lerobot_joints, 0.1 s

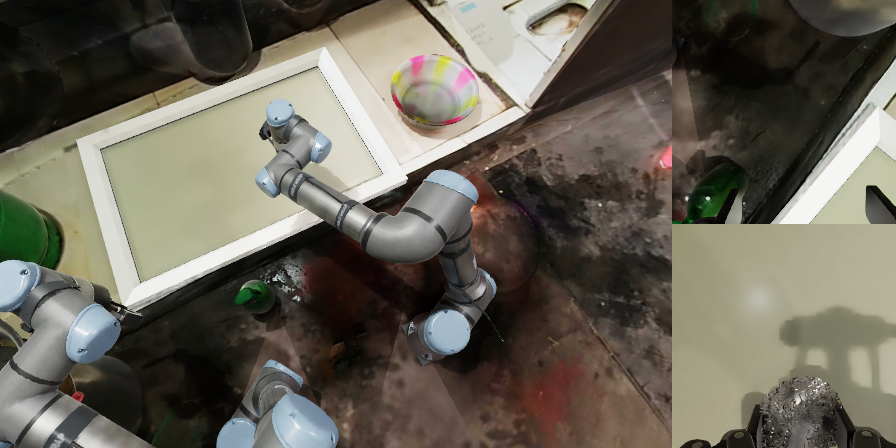R joints -65 -121 -76 -72 90 11, 688 -133 157, 1 0 -100, 24 -97 0, 50. L joints -57 -74 -90 -105 90 -96, 378 388 418, 0 0 -100, 78 63 0, 83. Camera 73 1 1263, 31 -15 -94, -44 -90 0
{"right_j1.pos": -65.2, "right_j2.pos": -120.7, "right_j3.pos": -76.1, "right_j4.pos": -72.5, "right_j5.pos": 89.9, "right_j6.pos": 10.7, "right_grip.pos": 57, "left_j1.pos": -57.5, "left_j2.pos": -74.2, "left_j3.pos": -90.3, "left_j4.pos": -105.4, "left_j5.pos": 89.8, "left_j6.pos": -96.5, "left_grip.pos": 95}

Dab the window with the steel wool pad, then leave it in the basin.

{"right_j1.pos": -71.3, "right_j2.pos": -115.9, "right_j3.pos": -84.7, "right_j4.pos": -69.4, "right_j5.pos": 90.2, "right_j6.pos": 11.1, "right_grip.pos": 11, "left_j1.pos": -57.5, "left_j2.pos": -74.2, "left_j3.pos": -90.3, "left_j4.pos": -105.4, "left_j5.pos": 89.8, "left_j6.pos": -96.5, "left_grip.pos": 95}
